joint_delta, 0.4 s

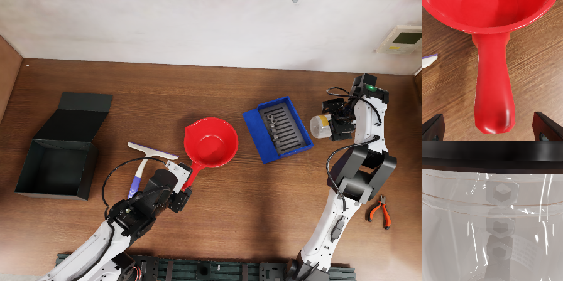R joints -20 146 132 -70 -7 59, 498 -406 42, 14 6 -99, -97 -20 -15, 95. L joints -34 61 30 -20 -3 -3, 242 98 106, 55 -30 -78, -49 -87 -1, 65. Camera 59 0 901, 38 1 -92, 5 -100 1

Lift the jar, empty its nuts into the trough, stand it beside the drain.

R500501495508495502458 L499504520501507494501
